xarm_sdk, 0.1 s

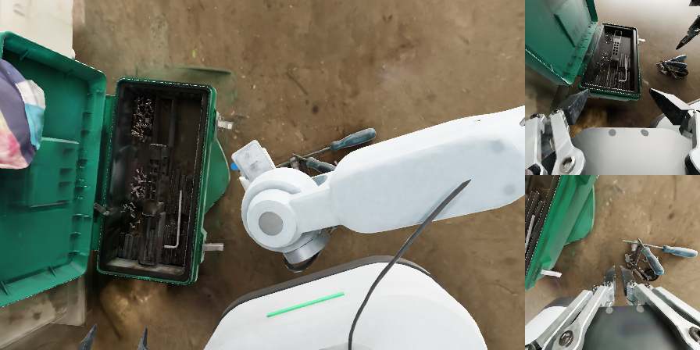R 270 -20 187, 6 12 -99, 23 -97 -10, 11. L 127 332 294, 72 -26 -64, -34 -94 0, 101. Camera 284 -100 849, 4 14 -99, -34 -93 -15
right.set_servo_cartesian([270.4, -19.6, 186.7, -174.2, -4.8, 12.8])
right.set_gripper_position(95)
left.set_servo_cartesian([127.2, 332.3, 294.2, 179.8, -49.9, -19.5])
left.set_gripper_position(850)

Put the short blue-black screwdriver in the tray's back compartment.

right.set_servo_cartesian([264.0, -78.2, 154.1, -177.4, -3.3, 25.0])
right.set_gripper_position(84)
left.set_servo_cartesian([127.3, 332.2, 293.9, 179.8, -49.9, -19.5])
